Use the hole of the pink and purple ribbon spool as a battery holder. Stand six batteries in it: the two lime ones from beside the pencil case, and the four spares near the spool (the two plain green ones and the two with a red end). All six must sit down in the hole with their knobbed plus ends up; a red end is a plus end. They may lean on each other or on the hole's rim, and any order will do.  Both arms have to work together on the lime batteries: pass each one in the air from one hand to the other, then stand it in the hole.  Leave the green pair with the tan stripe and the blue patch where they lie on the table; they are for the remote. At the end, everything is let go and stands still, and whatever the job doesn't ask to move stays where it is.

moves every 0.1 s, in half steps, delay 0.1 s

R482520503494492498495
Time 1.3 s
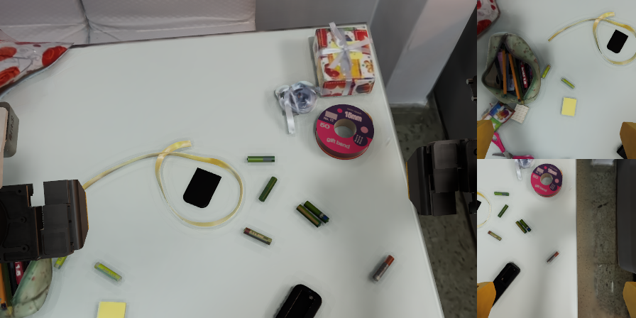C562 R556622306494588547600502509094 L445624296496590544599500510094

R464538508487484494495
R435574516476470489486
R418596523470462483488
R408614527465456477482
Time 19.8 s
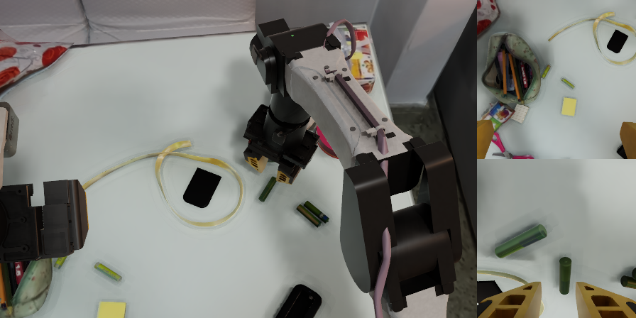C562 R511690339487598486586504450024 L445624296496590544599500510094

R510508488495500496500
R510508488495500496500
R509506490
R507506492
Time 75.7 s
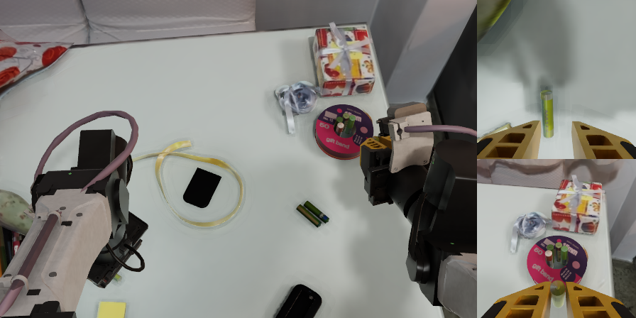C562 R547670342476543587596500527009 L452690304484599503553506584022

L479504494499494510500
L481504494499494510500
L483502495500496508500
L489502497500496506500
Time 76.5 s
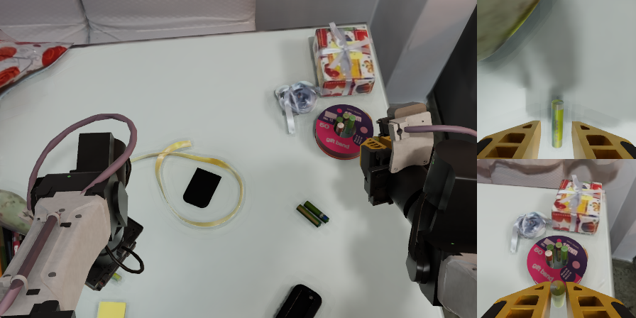C562 R547670342476543587596500527009 L449691303479598502550509586022

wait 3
R495500524502504499500 L501512498496500499500
R488498547504508499500 L499522496492500498500
R491496543504508501500 L500522494492500498500
R496478553508512500500 L501520496492500498500
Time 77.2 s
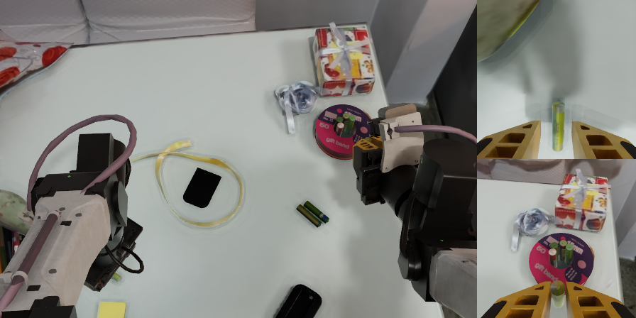C562 R545674344476545586596500526009 L449692303479598501550510586022

R500470556512514502500 L502516501
R497472560512512502500 L501516502
R500478550508512500500 L503514503
R499478544508510500500 L504512501
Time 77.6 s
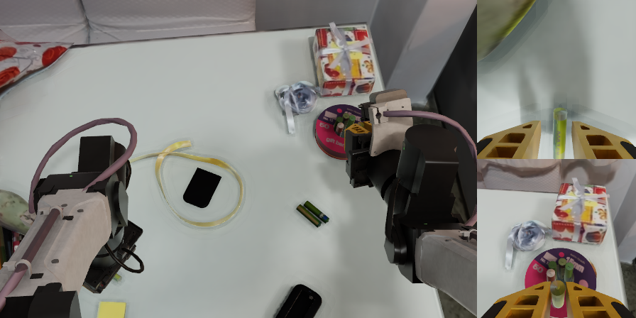C562 R543673351480543588598500522009 L449694303479598499549512586022

R501474540510510501500 L504512499
R502480534508508502500 L502512499
R504486528504506501500 L503510497
R503490524504504501500 L503508497
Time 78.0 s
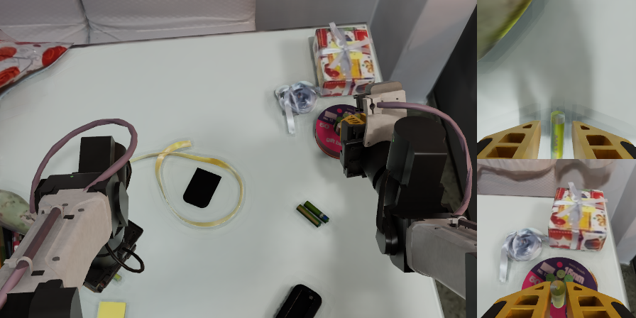C562 R542674354483542589598500519009 L449695303479598499549511586022

R501492523 L502506499
R500490521 L504506499
R500484521 L504506499
R501476519506502500500 L504502501
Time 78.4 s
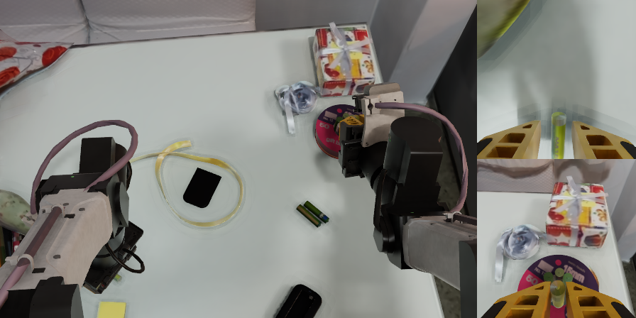C562 R543676355484543589598500518009 L449695303479598498549512586022

R501474519506502500500
R502476520506502500500
R502476520506502500500
R502482513
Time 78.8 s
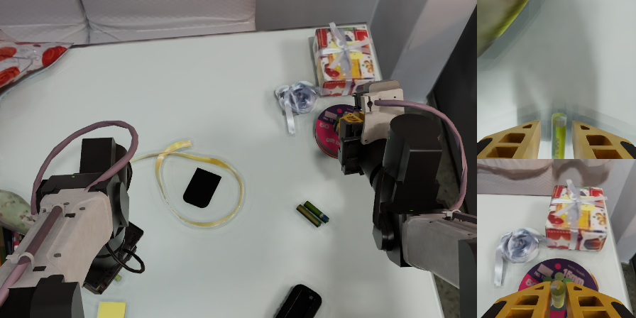C562 R542675356484541590598500518009 L449696303479598498549513586022

R500492506
R501498502
hold
hold
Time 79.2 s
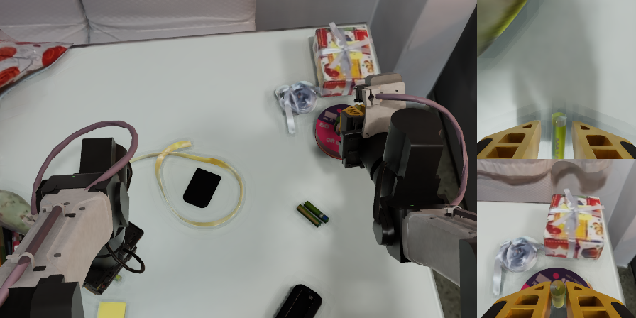C562 R543673358485540590599500517009 L449696303479598498549512586022

hold
R501510498498500501500
R501518498496500501500
R504530499494502500500
R506534500494502500500
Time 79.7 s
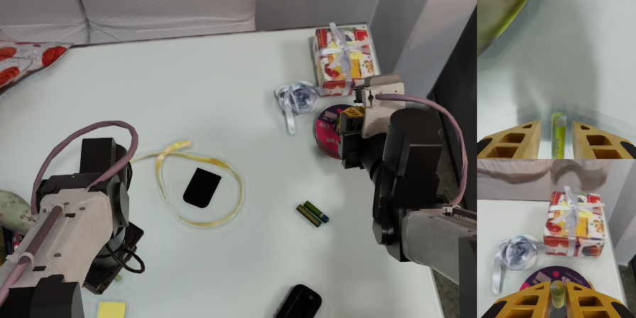C562 R543675358485541590599500517009 L449696303479598498549512586022

R506536502494502500500
R506530502
R505518504
R509514505
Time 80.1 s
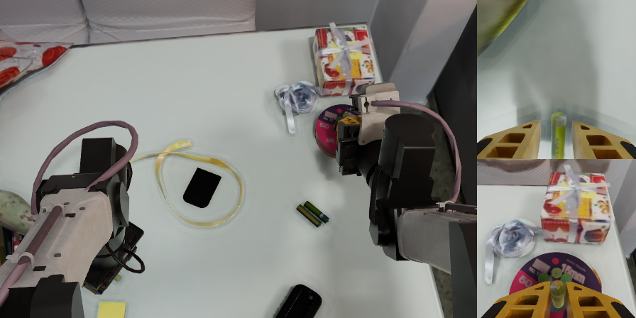C562 R543681358485545588599501516009 L449696303479598498549512586022

R511514503
R513516504
R511514503
R513510504
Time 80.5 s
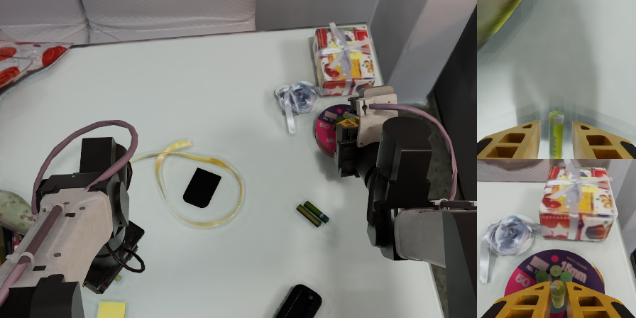C562 R543683358485545588599501516009 L449696303480598498550512586022

R517504505
R515502505
R511502505
R508502502
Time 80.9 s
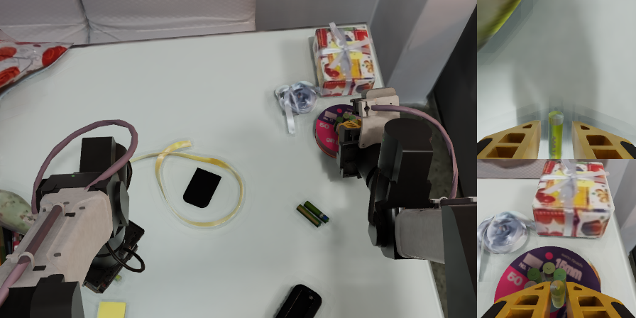C562 R544685359486545588599501515009 L449696303480598498550512586022

R508500502
R508498502
R508496502
R508498502
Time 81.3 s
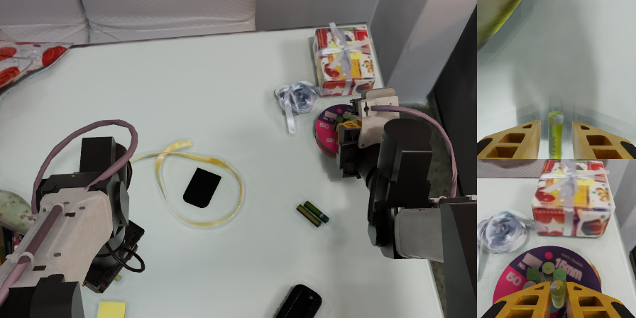C562 R544685359486545588599501515009 L449696303480598498550512586022

R504498499
hold
hold
hold
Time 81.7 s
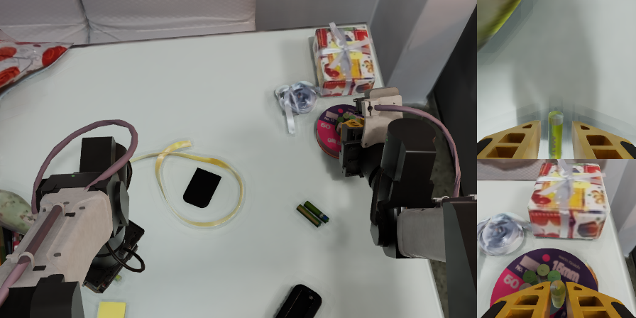C562 R545685359486544589599501515009 L449696303480598498550512586022

hold
hold
R499504498
R501508498
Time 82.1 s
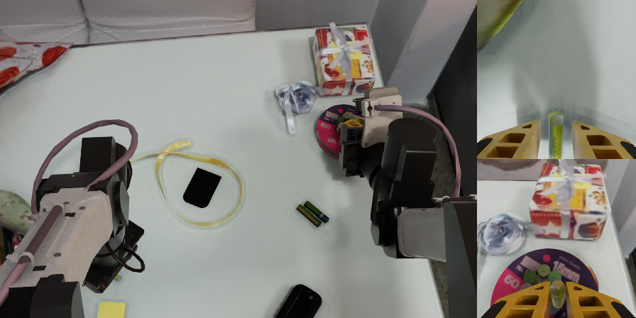C562 R545685359485544589599501516009 L449696303480598498550512586022

R501510498
R499512496
R499510496
R499506496
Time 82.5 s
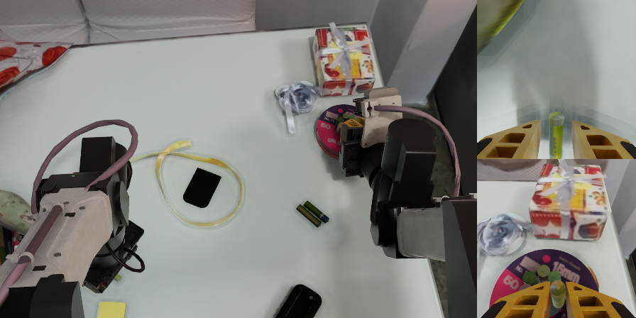C562 R545685359485544589599500516009 L449696303480598498550512586022

R499508496
R499506496
R499508496
R499506496
R499506496
R499506496
R501506496
R501504498
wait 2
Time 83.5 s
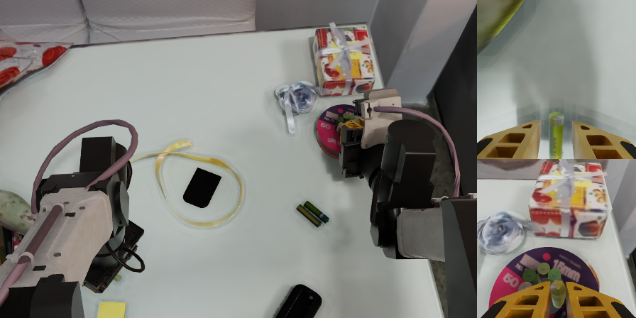C562 R545685359485544589599501516009 L449696303480598498550512586022

hold
R500502500500500500507 L500500500498502499485
R500502500500500500507 L500500500498500499485
R500502500500500500505 L500502500500500500494
L501504496
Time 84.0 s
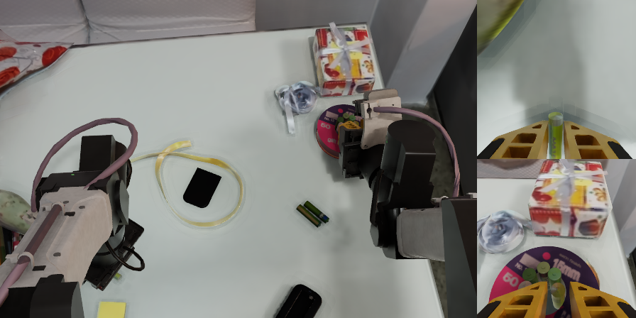C562 R545686359485544588599501516015 L449695304479598499550511586009

L499504496
L500504494
R501488490 L507478498503502497500
R502476480 L515452498508502494500
R497450461504494501500 L566434518507498464500
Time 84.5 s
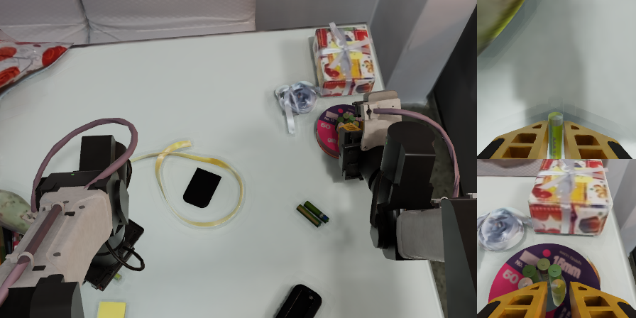C562 R545687358485546588599501516015 L449695303480598497550513586009

R494416450511488505500 L614418545508492433500
R467398429523466513509 L658420564503484407500
R440404407529448521509 L684430562493480391500
R416420389530430524500 L697440553480478385500
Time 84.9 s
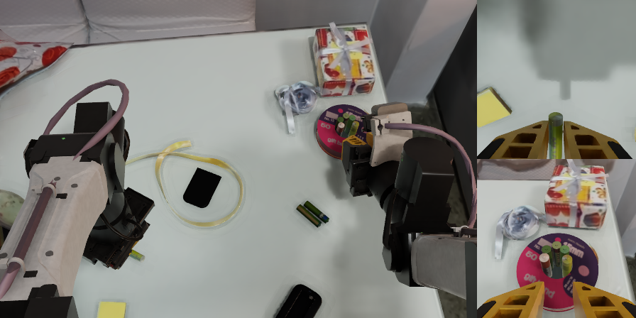C562 R544679348477541588597504523022 L462683308507600496548501587009

R403424379530420526500 L702434551475476382500
R400422374533416522500 L698424551472474385500
R398420369533412521500 L692418550468472386500
R395428376531416516500 L655424539470476405500
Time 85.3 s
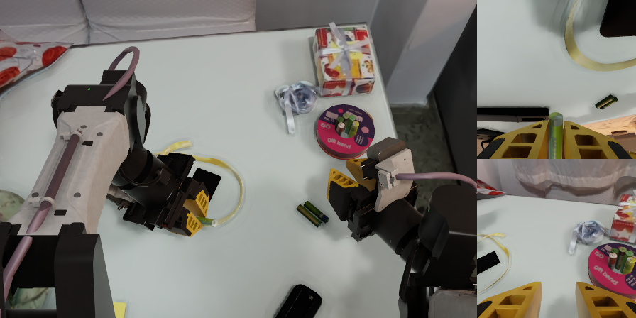C562 R532669330443523579582510556024 L489677316556582486537491593009

R397434385528420513500 L624430527473480423500
R413454428520442508500 L576442517480484448500
R427470465513464506500 L547456510488490465500
R453486488505482504500 L527468506492492477500
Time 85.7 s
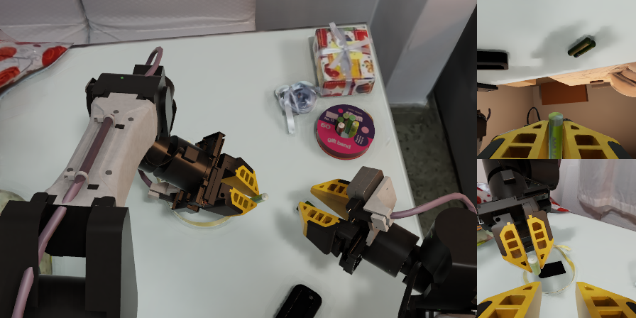C562 R519661316419509558558504581024 L504671320579559484526491596009

R475494499499492502500 L520476504494494484500
R491490503 L516480503496496486500
R493486504 L516482503495496488500
R493486504 L514486502497498489500
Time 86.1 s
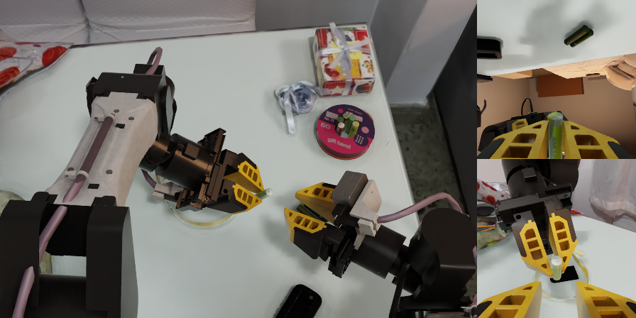C562 R515661315416508554554504584024 L506669320582555484524492597009

R493486504 L510490501498500493500
R494486505 L506496500
R498488506
R499488504
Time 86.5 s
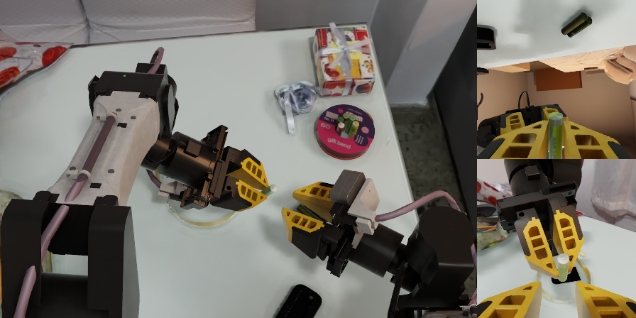C562 R514661315415508553553505585024 L507667320584551484523492597009

R499492502
R500494500
R501496502
R499496502
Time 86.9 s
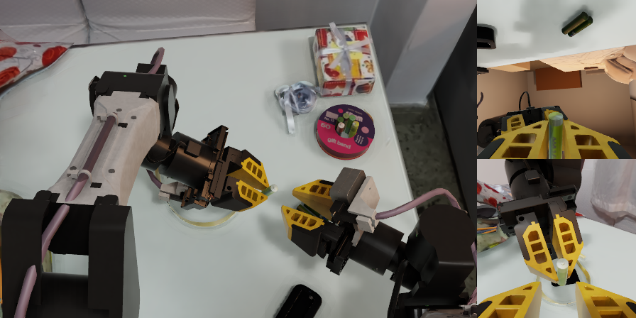C562 R514660315415508553553504585024 L507668320584551484523493597009

R500498500
hold
hold
hold
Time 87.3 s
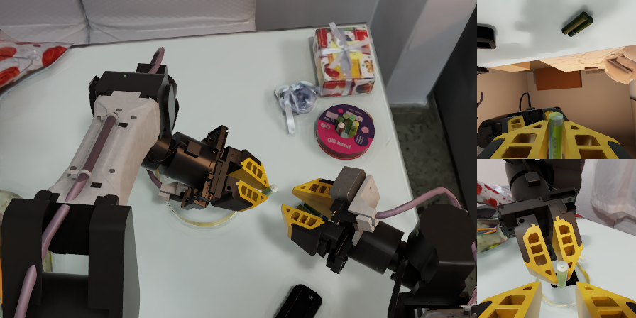C562 R514659315415507553553504585024 L507668320584551484523493597009

R494502507
R488502513498500499500
R485504516
R488508519
R488516517492502500500
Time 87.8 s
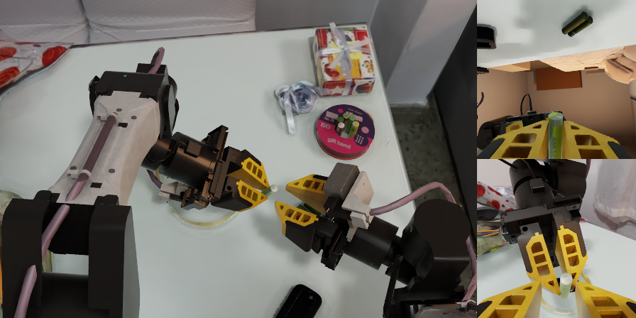C562 R512658316414506551551502586024 L507668320584551484523492597009

R488516517494504500500
R488516517494504500500
R491516516494504500500
R496512513
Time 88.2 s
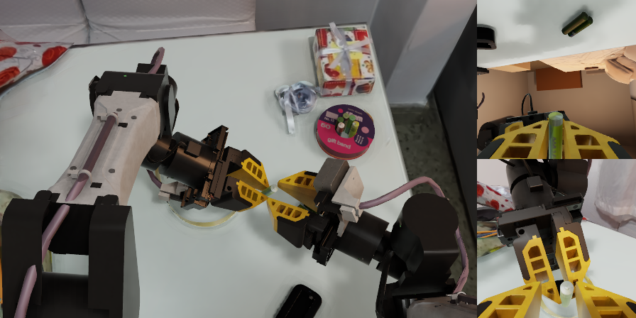C562 R509659317414507551551504586024 L507668320584551484523492597009

R501510511
R502512509
R502512507
R503510505
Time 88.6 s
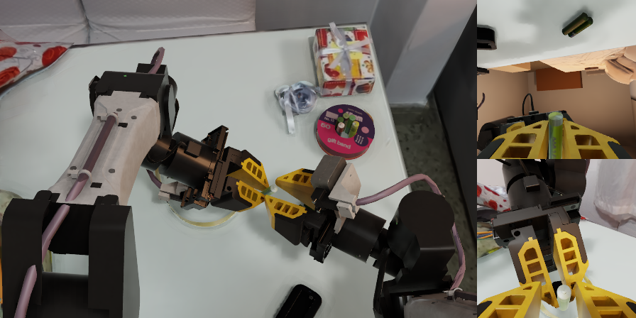C562 R509659318415508551552505585024 L507668320584552484523492597009

R501504502
hold
hold
hold
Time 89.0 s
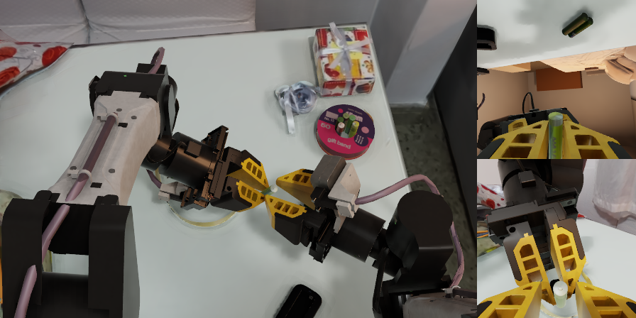C562 R509660319415508552552505585024 L507668320584552484523492597009

R500500500500500500483
R500500500500500500483
R500500500500500500493
hold
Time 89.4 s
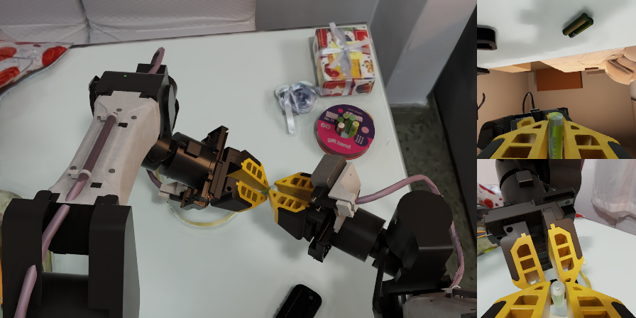C562 R509660319415508553553505585009 L507668320584552484523493597009

hold
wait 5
L500498500500498500513
L500498500500498500513
L500498500500500500509
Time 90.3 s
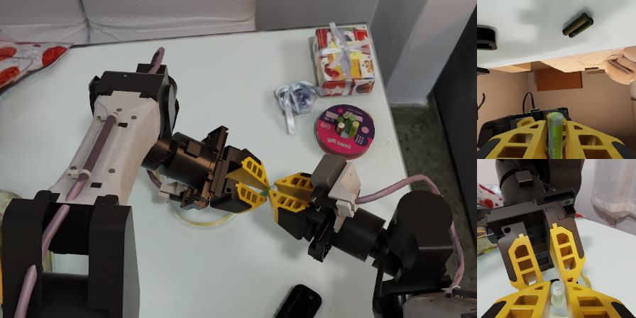C562 R509660319415508553553505585009 L507668320584552484523493597017

hold
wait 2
R523502501498508499500 L480488504
R548504502494516498500 L460478509502498501500
R575514527483542493500 L435464508525506508500
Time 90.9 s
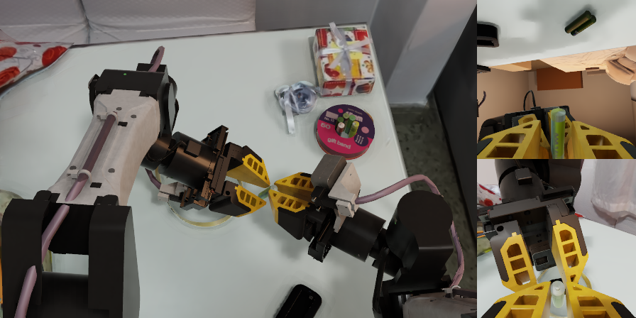C562 R510660319416509553554506584009 L507666320584551483524494597022

R596520550476566489500 L412458507545512516500
R608524572475586480500 L401450497567522528500
R621528589474598475500 L398432490585530536500
R627518599480602469500 L404422486588534541500
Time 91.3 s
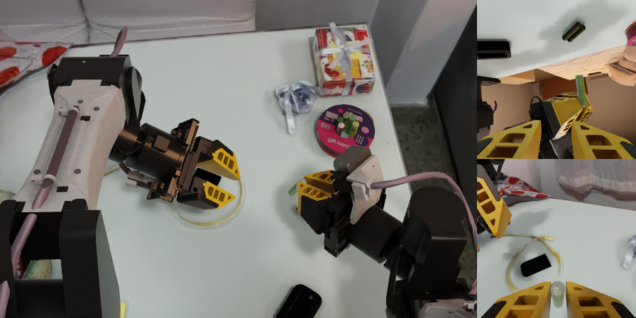C562 R522666325435525571575515564009 L496662320579560489529479593022

R631510600485600466500 L405430482580534545500
R610504577488582469500 L422458483559528539500
R592510555489568476500 L435474487542524534500
R563510527493544483500 L457488489525516522500
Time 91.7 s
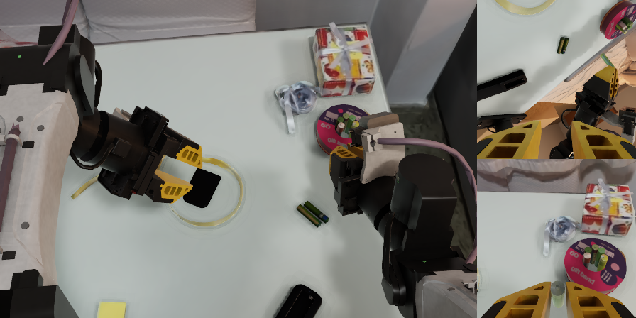C562 R537669339475541588597506525009 L484651319567574504547453575022

R540506514497528491500 L471492491514510515500
R525502506500516494500 L479488494512504510500
R514502502499510496500 L483486495508502507500
R510500503499506498500 L483484493507500504500
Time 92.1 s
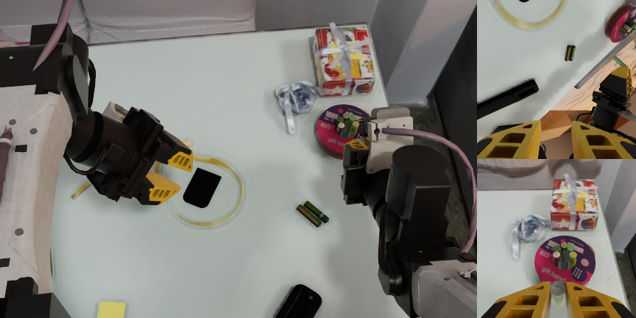C562 R542670342489544589599502512009 L481651319563578505554452569022

R508500502 L485484493507500504500
R506500502 L487484494507498504500
L493490496
L497498497
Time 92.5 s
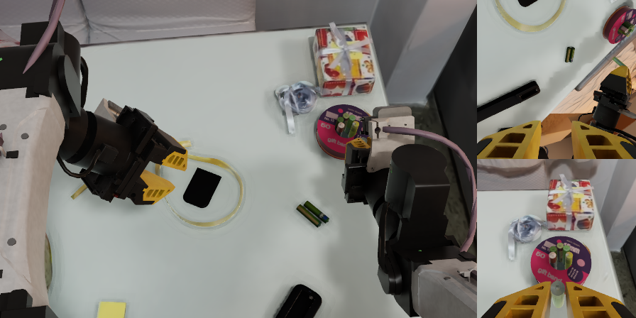C562 R543670342491544589599501510009 L480649318561579508555451567022

L498506499
L500508500
L501506498
L501506498
L501506498
L501506498
L501506498
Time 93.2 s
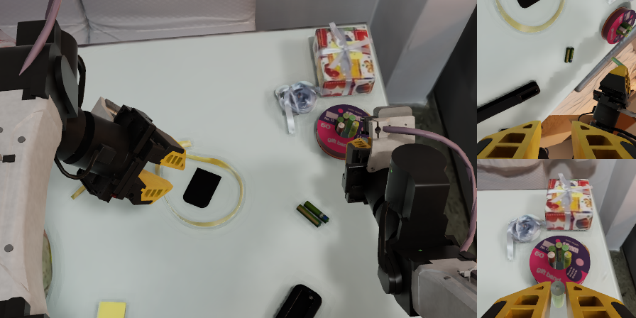C562 R543670342491544589600501510009 L479649318561579508555451567022

L501504498
hold
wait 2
R501500523504500501500
R503498545506500500500
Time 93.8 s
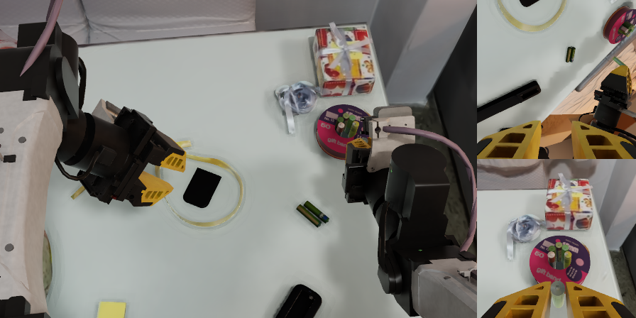C562 R543670343491544589600501510009 L479649318561579508555451567022

R501498538506500500500
R500494535508500500500
R500492535508500500500
R499494539508500500500
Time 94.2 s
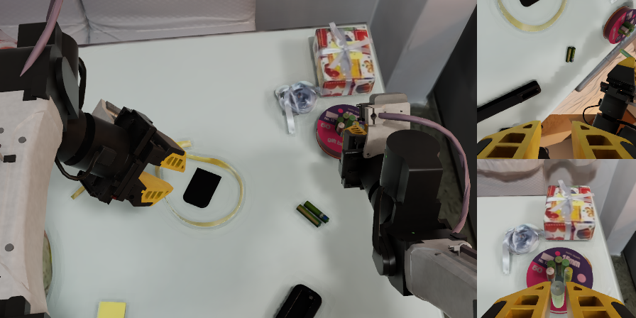C562 R543671349491542590600501510009 L479649318561579508555451567022

R500496534506500500500
R500496527
R500496521
R502498515
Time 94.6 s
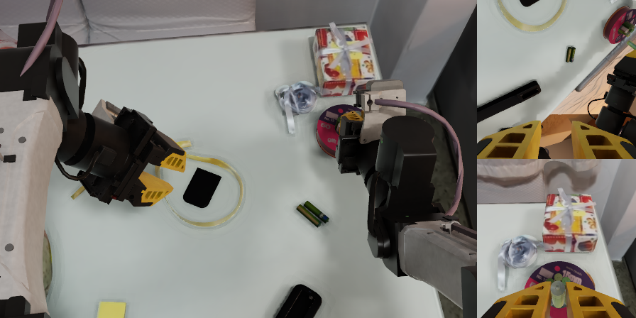C562 R542671354491540591600500509009 L479649318561579508555451567022

R501506511
R502512509
R502514507
R503506505
